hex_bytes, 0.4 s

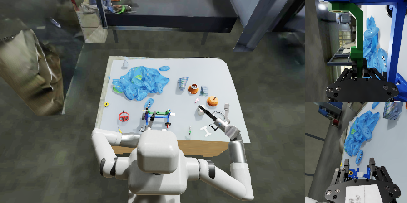R 357 1007 549, -57 19 80, 51 84 17, 40. L 23 1132 570, 32 0 95, 0 100 0, 11. Camera 1243, 1 86 51, 100 -1 0

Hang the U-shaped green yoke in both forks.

8008008008008008006E78047F87F2820808809A82
